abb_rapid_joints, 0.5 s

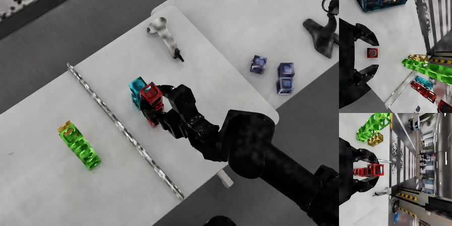R joints 8 -21 7 -131 -36 49 -29, 500 -212 234, 88 1 -48, 1 -100 0, 44. L joints -1 62 -32 -121 60 41 13, 372 199 91, 47 -36 -81, -54 -84 6, 73. Camera 153 16 1167, 28 -23 -93, -64 -77 0
T_ROB_R: MoveAbsJ [7.9,-21.0,7.2,-131.5,-35.7,49.0,-29.4], vmax, fine, tool0;
T_ROB_R: g_MoveTo 44.3;
T_ROB_L: MoveAbsJ [-1.3,61.6,-31.8,-120.8,59.8,40.9,12.7], vmax, fine, tool0;
T_ROB_L: g_MoveTo 72.7;

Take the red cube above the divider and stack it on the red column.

T_ROB_R: MoveAbsJ [4.8,-19.3,7.2,-129.7,-38.2,51.5,-34.5], vmax, fine, tool0;
T_ROB_R: g_MoveTo 0.0;
T_ROB_L: MoveAbsJ [-0.8,60.2,-33.5,-119.7,56.7,40.7,15.4], vmax, fine, tool0;
T_ROB_L: g_MoveTo 73.6;
